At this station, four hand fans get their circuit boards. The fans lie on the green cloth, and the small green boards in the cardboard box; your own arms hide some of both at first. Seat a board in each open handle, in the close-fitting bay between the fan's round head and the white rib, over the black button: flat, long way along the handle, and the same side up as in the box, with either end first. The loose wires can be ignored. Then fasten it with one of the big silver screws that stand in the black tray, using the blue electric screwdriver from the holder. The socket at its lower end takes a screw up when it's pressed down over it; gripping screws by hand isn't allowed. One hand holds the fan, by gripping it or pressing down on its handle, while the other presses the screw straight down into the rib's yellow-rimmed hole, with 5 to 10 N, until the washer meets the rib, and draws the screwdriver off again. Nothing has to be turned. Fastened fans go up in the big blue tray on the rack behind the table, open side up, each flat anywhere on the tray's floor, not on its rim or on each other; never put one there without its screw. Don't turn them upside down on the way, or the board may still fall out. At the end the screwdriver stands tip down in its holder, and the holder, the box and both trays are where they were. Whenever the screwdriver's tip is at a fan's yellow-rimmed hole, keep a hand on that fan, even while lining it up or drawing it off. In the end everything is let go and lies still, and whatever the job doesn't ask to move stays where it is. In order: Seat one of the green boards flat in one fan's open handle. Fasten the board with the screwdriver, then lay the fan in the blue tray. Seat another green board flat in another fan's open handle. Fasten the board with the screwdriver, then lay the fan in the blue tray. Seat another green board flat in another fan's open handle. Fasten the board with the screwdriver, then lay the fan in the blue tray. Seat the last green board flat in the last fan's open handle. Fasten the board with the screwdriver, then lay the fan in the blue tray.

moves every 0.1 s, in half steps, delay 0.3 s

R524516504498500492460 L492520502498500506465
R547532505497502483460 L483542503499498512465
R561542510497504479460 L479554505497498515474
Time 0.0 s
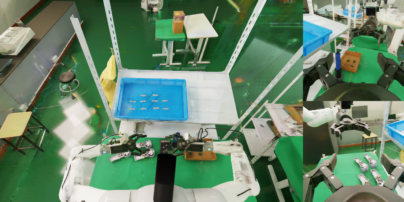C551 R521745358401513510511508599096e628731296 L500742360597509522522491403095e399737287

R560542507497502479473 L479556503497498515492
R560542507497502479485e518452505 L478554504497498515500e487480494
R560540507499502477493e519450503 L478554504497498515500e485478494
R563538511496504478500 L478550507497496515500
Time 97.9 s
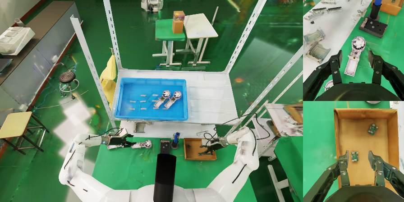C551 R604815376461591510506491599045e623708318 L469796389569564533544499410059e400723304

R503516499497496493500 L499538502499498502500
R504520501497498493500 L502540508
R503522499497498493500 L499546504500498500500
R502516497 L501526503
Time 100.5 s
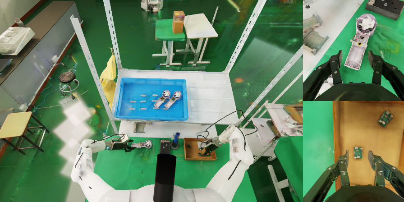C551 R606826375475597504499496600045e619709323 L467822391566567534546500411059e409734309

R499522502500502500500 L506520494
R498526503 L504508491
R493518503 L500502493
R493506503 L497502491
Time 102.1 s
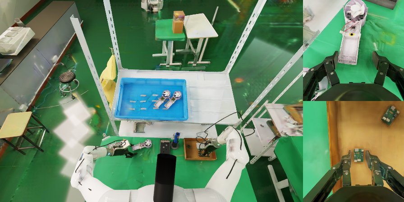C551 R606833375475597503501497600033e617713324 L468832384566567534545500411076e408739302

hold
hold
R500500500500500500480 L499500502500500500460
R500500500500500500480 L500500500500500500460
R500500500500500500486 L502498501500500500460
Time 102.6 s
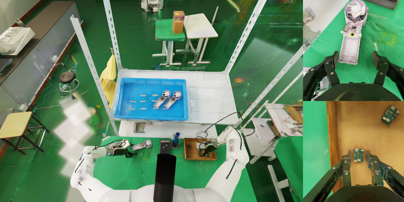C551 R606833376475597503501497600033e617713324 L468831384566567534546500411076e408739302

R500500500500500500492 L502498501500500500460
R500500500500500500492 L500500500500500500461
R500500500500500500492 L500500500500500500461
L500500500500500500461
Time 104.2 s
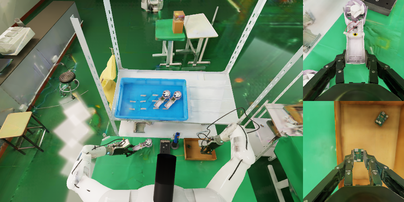C551 R607819375475597503502498600022e620705322 L469825382567566533545500411040e404737299

R437492482498492499490 L519502469500506500490
R439496483498494499490 L518504466500506500490
R439498483498492499490 L519502469500506500490
R438498485498492499490 L520500470500506500490
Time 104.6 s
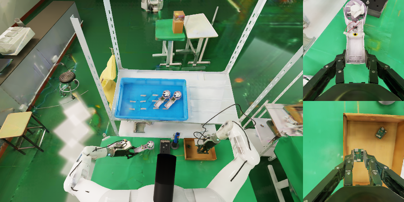C551 R596812372476597500499500600022e622700321 L473823377568567531541500409040e402736296

R435498485498492499490 L519500469500506500490
R435500485498492499490 L520502467500506500490
R434500484498492499490e482486519 L520504467498506499490
R432500486498494499490e478486521 L520504467497506501490
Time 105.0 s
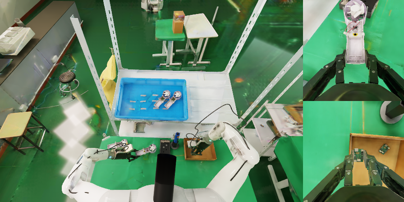C551 R583812369476597497495501600022e621700322 L477823371569566528537501407040e401736293

R432498486498494499490 L520502467499506502490
R432500486498492499490 L520502467500508500490
R434500487498492499490 L517504468500506500490
R433500488498492499490 L520502467500506500490
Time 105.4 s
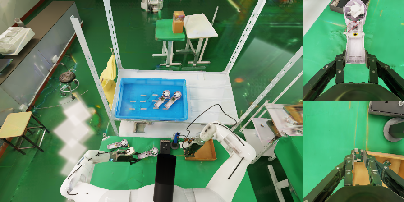C551 R570812365477597495492503600022e617698326 L481823365570567525533500406040e400735291

R433500488498492499490 L521502466500506500490
R433502488498494499490 L518502466500506500490
R433502488498494499490 L518506466500506500490
R433502488500492500490 L517512471499506502490
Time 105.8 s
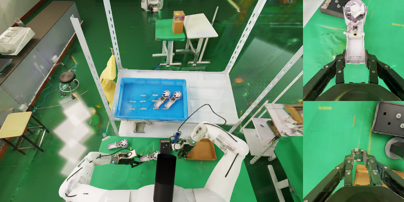C551 R556812363477597492488505599022e611698331 L485823359571566522529501404040e399735289

R433502488500492500490 L515522474497506501490
R435502490 L515526478
R433502488500494500490 L511532483
R433502488500494500490 L510534490
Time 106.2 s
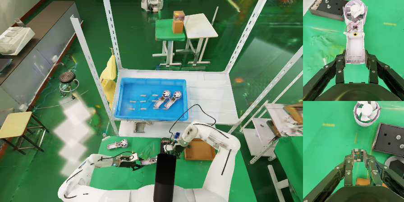C551 R542813360478597490484506599022e602699337 L488825353572567519525501403040e398735287

R432504490502494501490 L508520496
R433504491 L507504497
R435504490503496499490 L504500498
R434504487504494501490e453516512 L504500498
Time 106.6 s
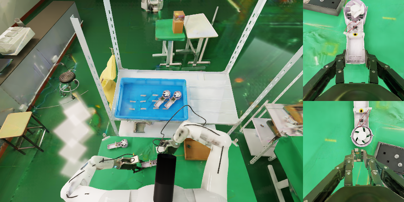C551 R528813358478597489481507598022e593699341 L489831351572567518524500403040e400738287

R460502492503494502490e474514506 L504500498
R470512491 L504500498
R469520496503498499490 L504500498
R462520491
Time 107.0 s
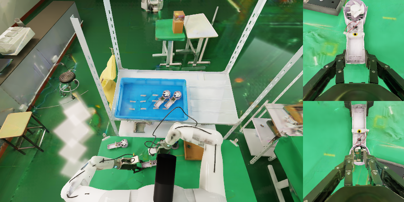C551 R515814356477597491479504598022e584701344 L489831351572567518524500403040e400739287

R481510497
R492514497
R497520501503500499490
R497522498
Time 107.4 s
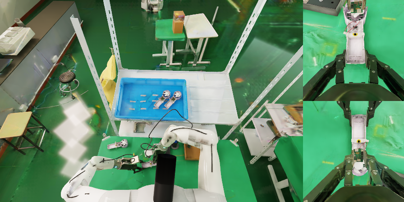C551 R509816355477597491477503597022e579703345 L489831351572567518524500403040e400739287

R497518498
R498516499e502520497
R497516501502500501490e502520497
R497516501
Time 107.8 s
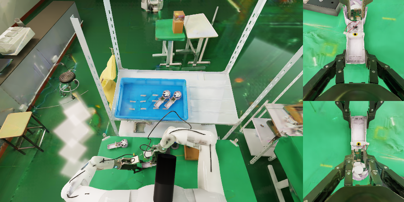C551 R508820355477597492477502597022e578705345 L490831351572567518524500403040e401739287

R500514500
R503508499
hold
hold
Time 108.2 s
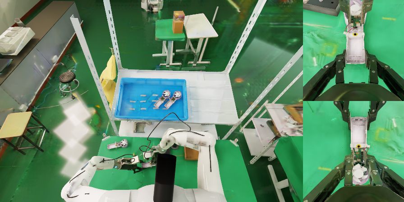C551 R507823354476597493477501597022e578708345 L490831351572567518524500403040e401739287

hold
R503506502
R502512504
R504516505
R502512504
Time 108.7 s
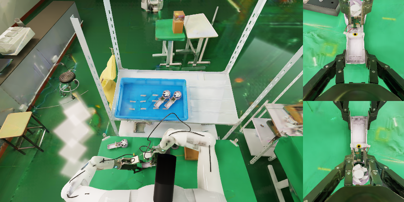C551 R507824355476597493477501597022e578709344 L490831351572567518524500403040e401739287

R500512500
R500514500
R500510500
hold
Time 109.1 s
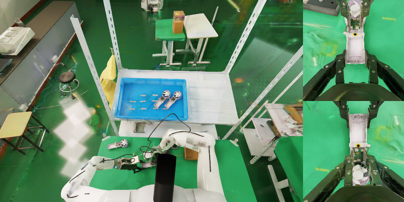C551 R507826355476597493477501597022e578710344 L490831351572567518524500403040e401739287

hold
hold
hold
R500500500500500500514
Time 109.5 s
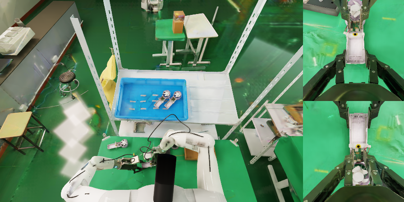C551 R507827355476597493477501597022e578711344 L490831351572567518524500403040e401739287

R500500500500500500510
R500500500500500500507
hold
hold
hold
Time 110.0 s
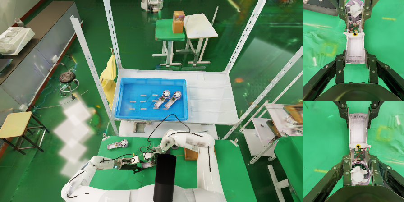C551 R507828355476597493477501597031e578711344 L490831351572567518524500403040e401739287

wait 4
R514462505497502505524
R528424509493506510524
R550434522495514518517
R560466522494516523500
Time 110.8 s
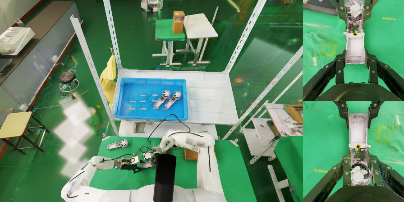C551 R507828355476597493477501597031e578711344 L490831351572567518524500403040e401739287

R571486519494520523500
R565484522496524524500
R566484520499524523500
R566484520500524522500
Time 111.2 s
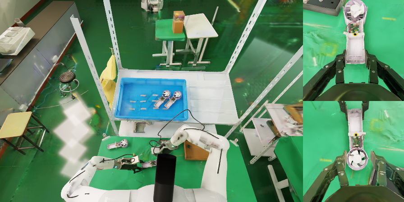C551 R517816358463592491484503599054e597708338 L490831351572567518524500403040e401739287

R566482520501524523500
R566482523503526524500
R569484523504528522500
R569484523504528522500
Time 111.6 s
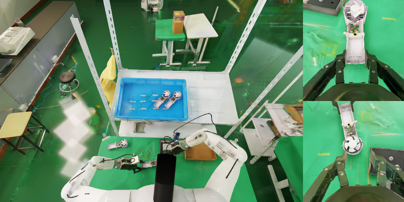C551 R530813363447585498498501600054e616712324 L490831351572567518524500403040e401739287

R569484523507526522500
R568484524507528522500
R568484524506528523500
R567484526506528526500
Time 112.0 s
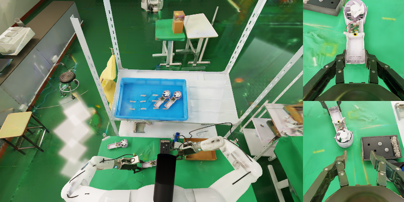C551 R542810367435575511515498599054e629715308 L490831351572567518524500403040e401739287

R560488533506528526500
R551492539506528526500
R533496547508526527500
R516504544505522525500
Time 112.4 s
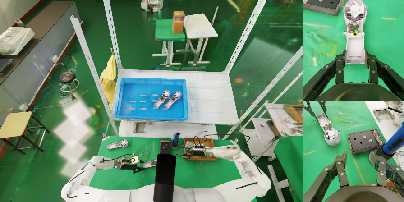C551 R556807373427562528533496594054e634718295 L490831351572567518524500403040e401739287

R504504537504518519500
R498502532504514515500
R495504525504510512500
R494502520503506509500
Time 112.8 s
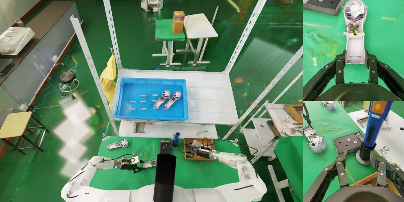C551 R562808381424548544549498587054e631727292 L490831351572567518524500403040e401739287

R496500517503506507500
R496500517503506507500
R497502515501506506500
R497502515501504506500
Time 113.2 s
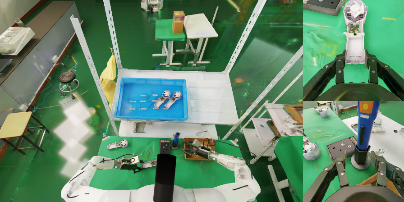C551 R562809386424542549554499584054e628733293 L490831351572567518524500403040e401739287

R499502516504504505500
R495498511
R497494505
hold
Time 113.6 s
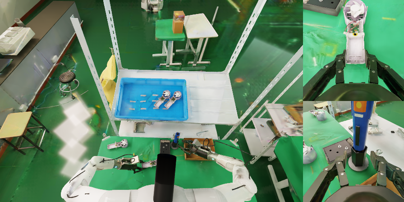C551 R562810388424539553557500582054e626736293 L490831351572567518524500403040e401739287

R502496501
R501496503
R501496503
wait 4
R486500510
R474500516
R469502518
R482504509
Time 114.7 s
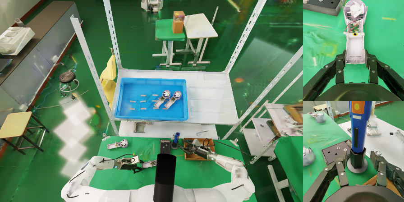C551 R561809390424537554558500581054e624738294 L490831351572567518524500403040e401739287

R486504507
R486504507
R483504508
R484504506
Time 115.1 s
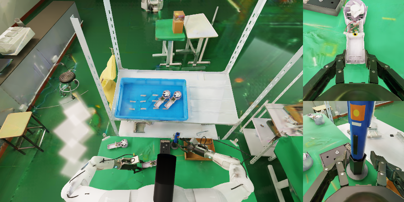C551 R557809393424537554558500581054e624738295 L490831351572567518524500403040e401739287

R484504506
R484504506
R487502505
R492502502
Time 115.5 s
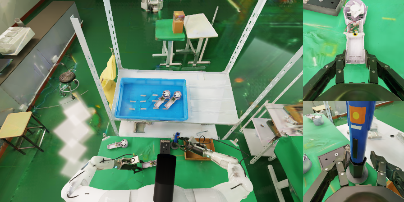C551 R555810395424537554558500581054e623739296 L490831351572567518524500403040e401739287

R496502499
R497504498
R497504498
R497504498
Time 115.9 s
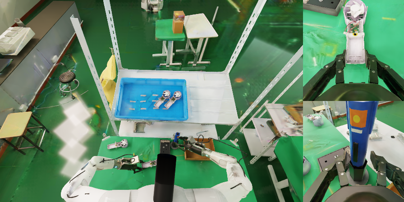C551 R553809396424537554558500581054e622739297 L490831351572567518524500403040e401739287

R498504499
hold
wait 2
R500500500500500500460
R500500500498500499460
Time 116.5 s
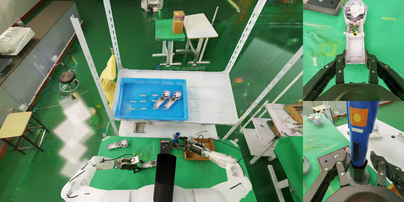C551 R553810396424537554558500581054e622739297 L490831351572567518524500403040e401739287

R500500500498500499460
R501500498500500500466
R501500498499500502466
R500500500499500502466
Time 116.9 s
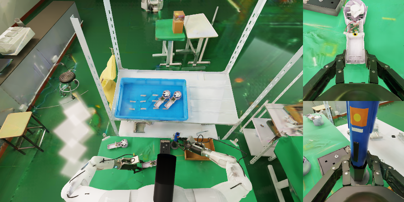C551 R553810396424537554558500581034e622739297 L490831351572567518524500403040e401739287

hold
hold
hold
hold
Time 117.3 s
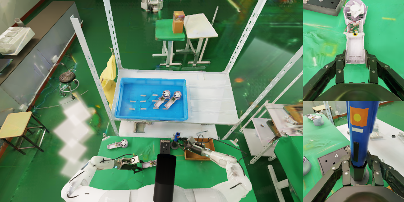C551 R553810396424537554558501581035e622739297 L490831351572567518524500403040e401739287

R500492500
R501484503
R503466502
R503454502
R503436502
R505426503
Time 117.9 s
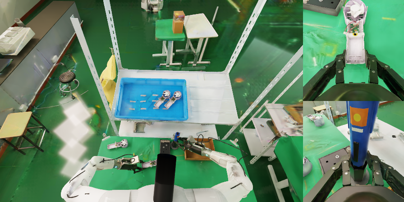C551 R553808396424537553558501582035e624737297 L490831351572567518524500403040e401739287

R505418503
R507418504
R489428498501496498490
R475436495501492498490
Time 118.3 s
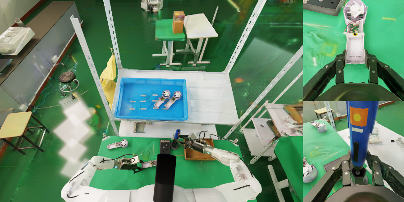C551 R552796396424537553558502582035e630730293 L490831351572567518524500403040e401739287

R455468489503488499490
R447498489503486499490
R439518483500482500490
R439512487500482500490
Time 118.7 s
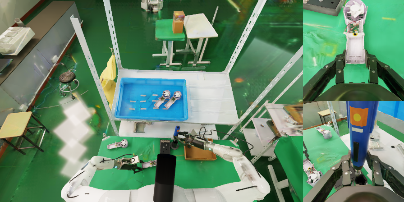C551 R548783395422537550555501584035e633722293 L490831351572567518524500403040e401739287

R442518490502484501490
R443524488502486501490
R467518492499492502490
R478518497499494502490
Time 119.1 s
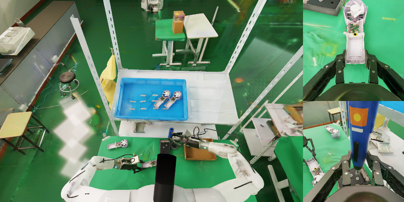C551 R537786392417538541544500590035e630725299 L490831351572567518524500403040e401739287

R487528501
R479532495500496500490
R489518498
R496514499
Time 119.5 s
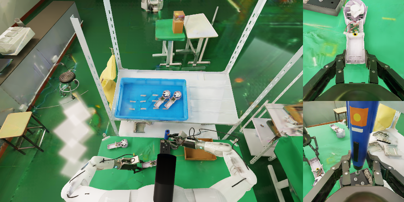C551 R530791390414537536539501592035e625729303 L490831351572567518524500403040e401739287

R499516502
R499518502
R499512502
R499510502
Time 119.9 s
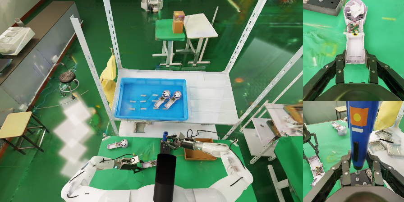C551 R528796389414538534537500593035e623732305 L490831351572567518524500403040e401739287

R499510502
R498510503
R498506503
R499500502
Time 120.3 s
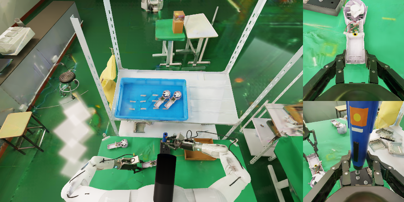C551 R528799389414538534537500593035e621734306 L490831351572567518524500403040e401739287

hold
R501496503
R501496503
R501496503
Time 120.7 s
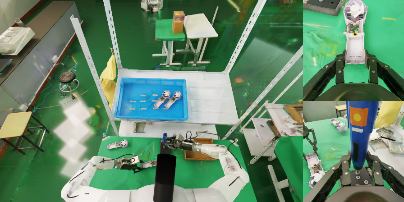C551 R528801389414538534537501593035e620735306 L490831351572567518524500403040e401739287

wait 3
R502510501
R504518501
R501518498
R498512499
R497512501
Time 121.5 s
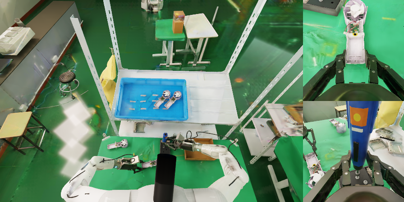C551 R528802390414538535537500593035e620736306 L490831351572567518524500403040e401739287

R498514499
R498514499
R498512499e485510512
R498508499
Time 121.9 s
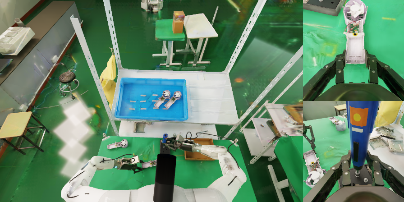C551 R528805390414538535537500593035e618738307 L490831351572567518524500403040e401739287

R498504499e492502509
Re493500507
hold
hold
